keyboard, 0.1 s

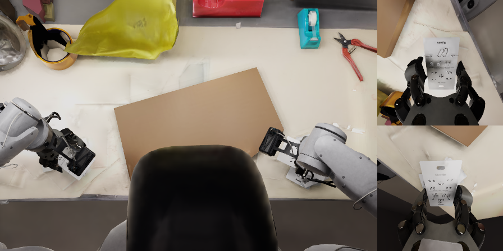R 310 1247 150, 8 100 4, 45 -7 89, 67. L -318 1249 154, 27 95 -18, -58 1 -82, 76. Camera 1316, 0 98 19, 100 0 0

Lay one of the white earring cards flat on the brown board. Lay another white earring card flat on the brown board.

R> a17 r2 w13 q5 j1 x6 L> d26 r3 w4 q5 x6
